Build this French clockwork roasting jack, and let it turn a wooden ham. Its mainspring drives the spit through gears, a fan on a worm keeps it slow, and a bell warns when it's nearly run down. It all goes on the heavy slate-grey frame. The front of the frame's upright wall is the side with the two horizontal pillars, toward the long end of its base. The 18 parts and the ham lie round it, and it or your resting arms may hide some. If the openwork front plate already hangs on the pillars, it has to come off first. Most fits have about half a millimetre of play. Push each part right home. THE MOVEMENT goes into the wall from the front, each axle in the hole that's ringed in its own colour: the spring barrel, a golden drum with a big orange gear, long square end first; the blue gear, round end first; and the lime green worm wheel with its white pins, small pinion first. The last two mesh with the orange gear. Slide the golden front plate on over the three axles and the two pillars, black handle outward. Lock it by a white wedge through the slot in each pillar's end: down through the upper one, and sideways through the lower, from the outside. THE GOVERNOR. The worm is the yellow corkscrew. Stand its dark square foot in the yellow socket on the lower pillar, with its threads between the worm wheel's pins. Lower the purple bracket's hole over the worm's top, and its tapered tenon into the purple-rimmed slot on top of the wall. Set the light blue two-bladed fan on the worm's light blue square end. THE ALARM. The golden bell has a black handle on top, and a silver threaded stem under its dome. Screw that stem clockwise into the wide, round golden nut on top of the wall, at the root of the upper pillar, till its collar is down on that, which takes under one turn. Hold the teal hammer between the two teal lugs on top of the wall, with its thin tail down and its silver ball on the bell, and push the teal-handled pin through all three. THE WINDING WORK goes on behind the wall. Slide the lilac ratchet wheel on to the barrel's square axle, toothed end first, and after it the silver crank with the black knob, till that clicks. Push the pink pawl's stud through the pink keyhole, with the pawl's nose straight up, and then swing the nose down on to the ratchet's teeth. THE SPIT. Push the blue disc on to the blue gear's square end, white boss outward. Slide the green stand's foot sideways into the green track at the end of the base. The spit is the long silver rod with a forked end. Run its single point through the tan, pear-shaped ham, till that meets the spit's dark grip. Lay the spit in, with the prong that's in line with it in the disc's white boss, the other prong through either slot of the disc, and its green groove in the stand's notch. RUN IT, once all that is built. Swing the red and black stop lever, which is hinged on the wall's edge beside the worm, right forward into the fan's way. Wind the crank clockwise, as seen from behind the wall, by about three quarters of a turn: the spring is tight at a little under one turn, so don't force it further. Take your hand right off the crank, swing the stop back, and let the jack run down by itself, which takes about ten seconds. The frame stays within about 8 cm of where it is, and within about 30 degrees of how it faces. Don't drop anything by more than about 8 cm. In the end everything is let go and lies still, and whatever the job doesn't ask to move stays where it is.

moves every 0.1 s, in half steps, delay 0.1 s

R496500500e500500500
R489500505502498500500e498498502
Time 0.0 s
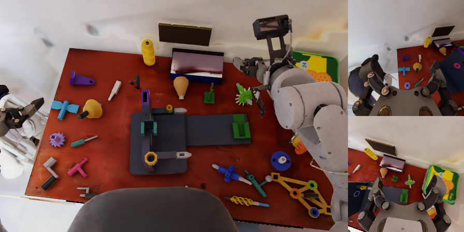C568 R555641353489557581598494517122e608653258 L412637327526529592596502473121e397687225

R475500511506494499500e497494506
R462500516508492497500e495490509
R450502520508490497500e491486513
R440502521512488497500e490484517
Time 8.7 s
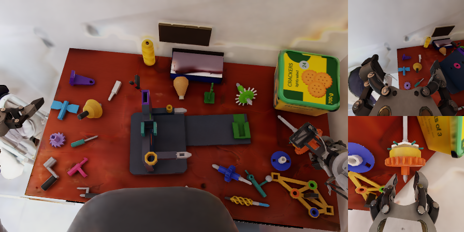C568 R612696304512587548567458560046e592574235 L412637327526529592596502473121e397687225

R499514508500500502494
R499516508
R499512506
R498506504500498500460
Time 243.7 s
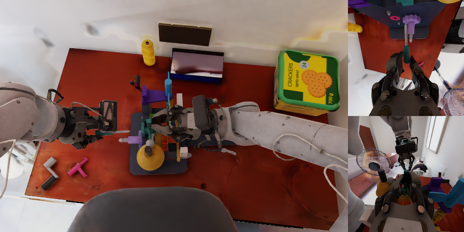C568 R487646307402482494495498600009e589604270 L455664303535593515503514401013e408565232

L516492498e498500498
L518490500502504498490
L514492500
L512492501
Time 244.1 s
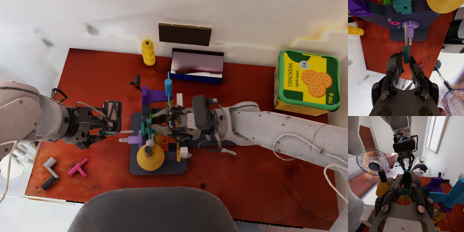C568 R487646307402482494495498600009e589604270 L457662303535592515502515401013e408565232

L512492501
L512492501502502502490
L508494501
L504496502
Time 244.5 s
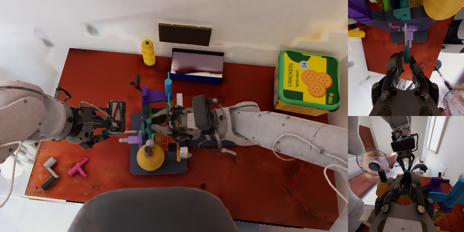C568 R487646307402482494495498600009e589604270 L460661303535593515500516401013e410564232

hold
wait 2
L506498503
L511500505500498498490
L512500503
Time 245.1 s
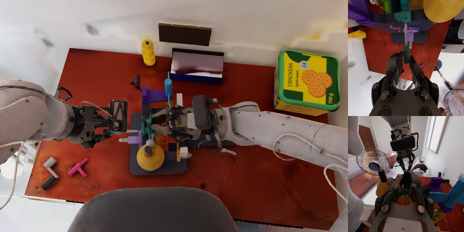C568 R487646307402482494495498600009e589604270 L461661303535592515501516401013e411564232

L512502499
L512502501
L512502501
L512502501
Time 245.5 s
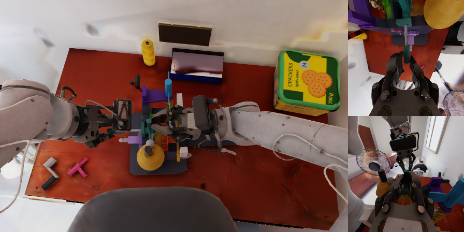C568 R487646307402482494495498600009e589604270 L463661304535592515501516401013e412563232

L512500501
L514500502
L518500502e499502508
L520500502e499504508
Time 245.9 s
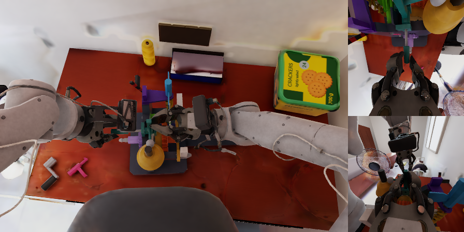C568 R487646307402482495495497600009e589604270 L466661304535592515501516401013e414563233

L522500502
L520500502
L520500502
L520500502
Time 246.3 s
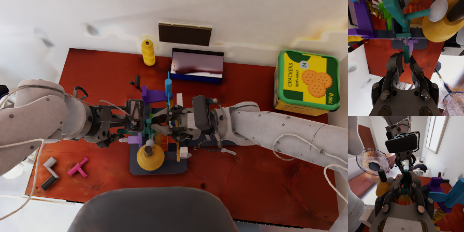C568 R487646307402482495495497600009e589604270 L470661304535592515501516401013e415563234

L518500502
L516500502
L516500502e497504508
L516500502e495504509
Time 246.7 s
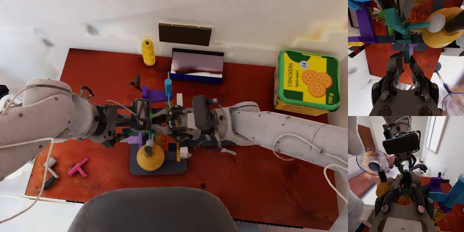C568 R487646307402482495495497600009e589604270 L472661304534593515501516401013e418563235

L520498502
L500500500500500500490
hold
hold
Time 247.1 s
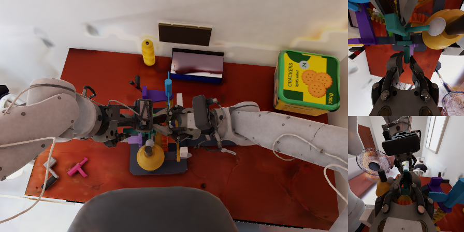C568 R487646307402482495495497600010e589604270 L473661304533593515501516401013e417563236

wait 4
L498500500
L496498500
L500498500
L504498500
L508498499
L510500501
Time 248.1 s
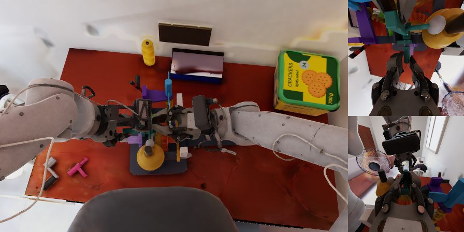C568 R487646307402482495495497600010e589604270 L473661304534593515501516401013e417563236

L512500501
L514498500
L514498500
L512500501e495504507
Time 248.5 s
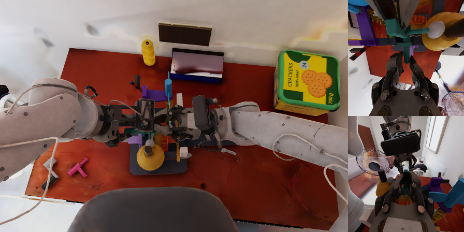C568 R487646307402482495495497600010e589604270 L474661304533593515501516401013e418563236

L512498501e493504507
L512498501
L512498501
L500500500500500500490
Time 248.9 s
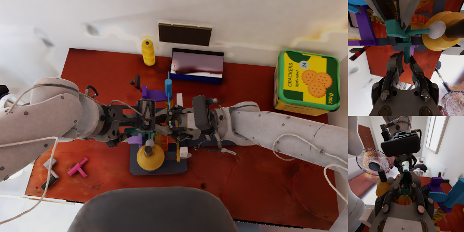C568 R487646307402482495495497600010e589604270 L474661304532594515501516401013e418563236

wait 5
R500500500500500500517 L502500500500500500516
R500500500500500500517 L502500500500500500516
R500500500500500500514 L502500500500500500513
hold
hold
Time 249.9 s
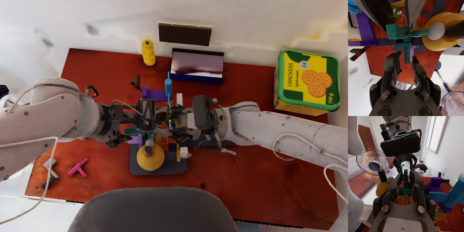C568 R487646307402482495495497600025e589604270 L474661304532593515501516401027e418563236

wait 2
R516504500 L496490498
R530506503 L492478497
R553508506 L477472492498496500500
R569506507 L467472492496492500500e471500475
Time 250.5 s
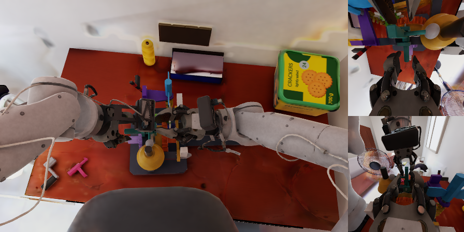C568 R493647307402482494494498600025e592605268 L473658303532594515501515401027e416563234

R557502510 L473480493498494502500e472502483
R557496510 L469508489494490503500
R565492505e549514469 L456534483489484505500
R573490508e554518462 L448544484487480505500
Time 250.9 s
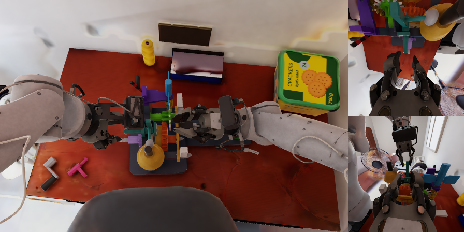C568 R503648307402483493494498600025e598606265 L467657301530595514507512401027e413563232

R555488508 L448546484487478505506e481510506
R537488506 L446550482487478507506e477512511
R528494503 L447550480487480505500
R519496504 L447550480485478506500
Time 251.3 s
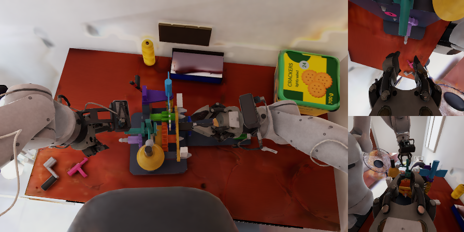C568 R513646308402482494494498600025e605608259 L457666299524597510522504403032e411564233

R506498503 L445552480485478506500
L445552480487478505500
Re508510497 L445550480485478506505e482516518
Re508510497 L445550480485478506500e480518522
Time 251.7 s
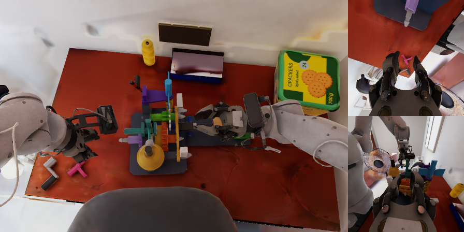C568 R514646308402482495495498600025e606608259 L447676296519598504537496407033e409566236

L448550482487478505500
L446550482485478506500
L445552480485478506500
L446550482487478505500
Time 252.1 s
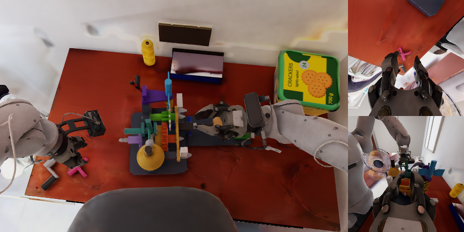C568 R515645308402482495495497600025e606609258 L437685293515599497551489415037e407569240

L468530487490488503500
L473524491492490503505
L471526491492488505500e483516514
L468528487492488505500e481518514
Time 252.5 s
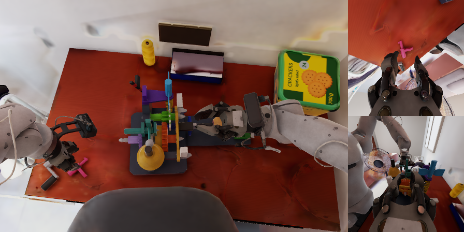C568 R514646308402482495495497600025e607609258 L430692291512599492559486421040e406571244

L477524490494490501500
L479520492494492501500
L483516494494492503500
L487512493496494502500
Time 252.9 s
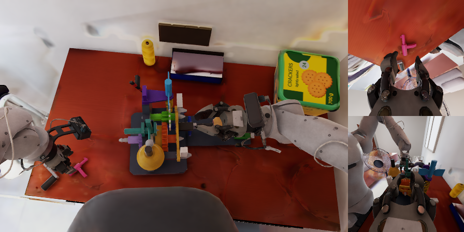C568 R514646308402482495495497600025e607609258 L426696290512599489565484426041e404574246

L487510495496496502500
L487510495
L487510495496496500500
L487510495496494500500
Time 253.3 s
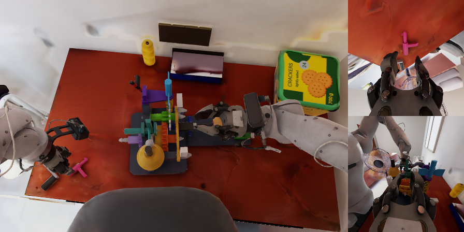C568 R514646308402482495495497600025e607609258 L424698289511599487567483428041e404575247

L491508495
L496504496
L498502498
L498502498
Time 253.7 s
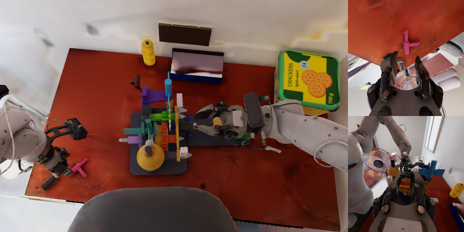C568 R514646308402482495495497600025e607609258 L423699289511598486569482429041e403575248

L498502498
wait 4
L500516496
L499530494
L501524492
L503522492
L504522496
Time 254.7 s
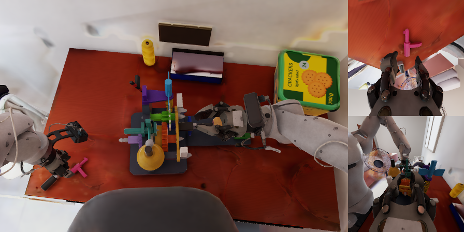C568 R514646308402482495495497600025e607609258 L422703288511598486569482430041e402577250

L503522494
L504518496
L504512498
L504510498500500500493
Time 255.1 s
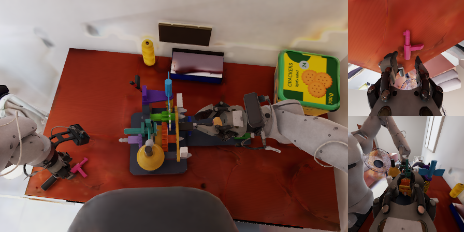C568 R514646308402482495495497600025e607609258 L422707287511598486569482430041e402579252

L504512500500500502493
L504514498500502500495
L506512497e492510505
L504506500500500500465
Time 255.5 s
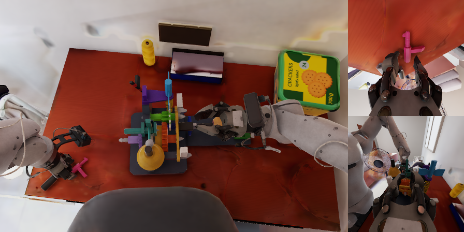C568 R514646308402482495495497600025e607609258 L422710287510598486569483430035e402581254

L504502500500500500465
L502502500500500500478
L502500500500500500486
L502500500500500500486
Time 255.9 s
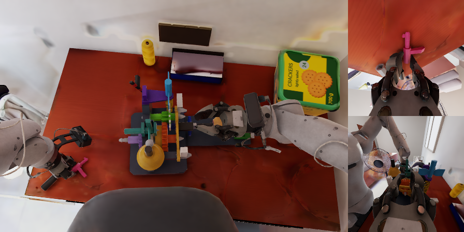C568 R514646308402482495495497600025e606609258 L423710287510598486569483430016e401581254

L502500500500500500486
R490490499504500496500
R480480498507502491500
R463462496515502486500
R451452493518504480500
R457454493516502482500
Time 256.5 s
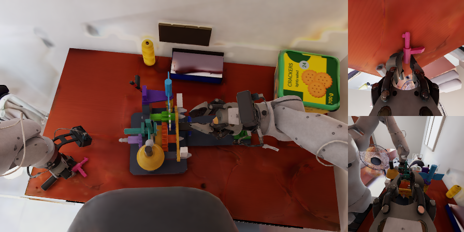C568 R509641309401490496497492600025e605604256 L423710287510598486569483430016e401581254

R459460490524502483500
R457464493530506481500e473440475
R460468488536506484505e479446472 L500482500
R470480487539506488505 L500464500
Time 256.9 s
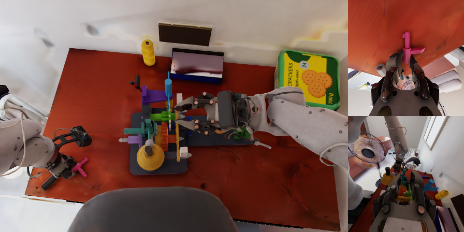C568 R501633308400503499499474597026e601593252 L423709287510598485569483430016e401581253

R479490488535506490506 L502444516506502495490
R481490488533504490500 L505434530507504493490
R485490492525502493500 L503446528508502495490
R489490491524500495500 L508450535509502493490e483492470
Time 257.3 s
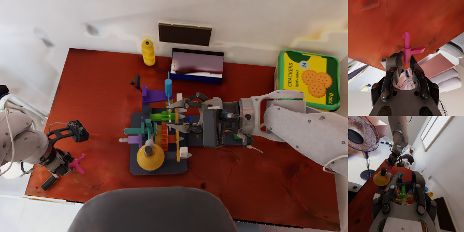C568 R497631306401510505500452588032e600588248 L424699289513598487567482428016e401577248

R491494493525500493500 L518444538511506487490e479496470
R489492493525500493500 L523440548512506485490
R491492493525498493500 L534442533509506489490
R493494493525496493500 L544442517507506491490
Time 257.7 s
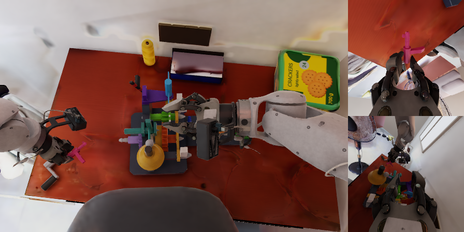C568 R495630305401513508498437578032e600586246 L428689295520598492563481425016e399575243

R495494494525496493500 L551442509505508489490
R495496494516498496500 L531464505503504494490e494496485
R497496494516498496500 L531464505503504494490e492498485
R499496494521496494500 L544454501503506492490
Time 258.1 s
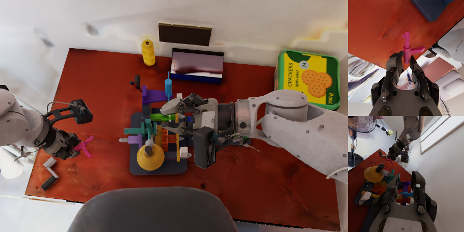C568 R495630304402516508493427568032e600585244 L435680296525597493559479422016e400572239

R500494496525494493500 L555444504505508489490
R500496496516496496500 L534462502503504494490
R502496496516496496500 L534464502503504494490
R502496496521494494500 L544454501501506492490
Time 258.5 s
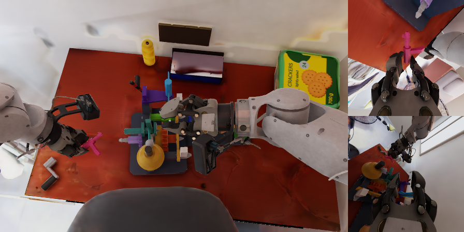C568 R495629304402519507488418557032e599584243 L444671296531595494555477420016e400571237

R504494496523494493500 L555444502503508490490e495498489
R502496498515496494500 L535462504503504494490e487504491
R504496498515496494500 L537462504505504493490
R506498495521494494500 L545452503503506492490
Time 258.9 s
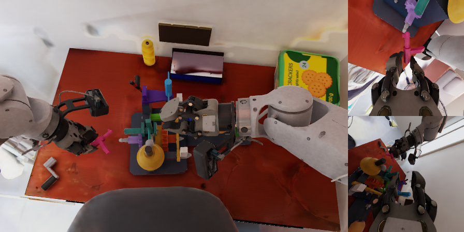C568 R495629303403523506482412543032e599583242 L453663296536593493551474418016e400570235

R508496495523492493500 L555442504505508489490
R506496497515496494500 L535462504503504494490e494502497
R506496499515496494500 L534462502503504494490e490506499
R508498497519494494500 L547454503503506492490
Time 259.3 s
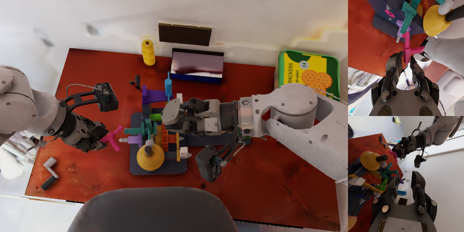C568 R496628302404526505477408532032e599582240 L461655296540591493546473416016e401569234

R508498495523492491500 L555446502505506489490
R506496497515494494500 L534462502503504494490
R506496497515494494500 L534462502503506494490e496504504
R508498497519494494500 L542458501503508494490e499504508
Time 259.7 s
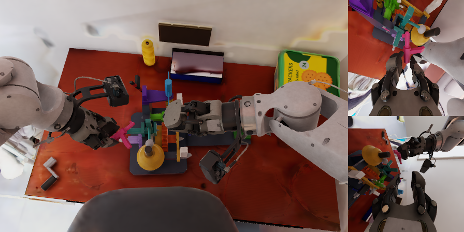C568 R498628301405530504472406518032e599581239 L470646295545589492542472414015e402569234

R506496495519494494500 L546456501503506492490
R506496495515496494500 L534468502504504496490
R506498495515496494500 L528482501506510501490
R506498495517494494500 L526492497508514503490
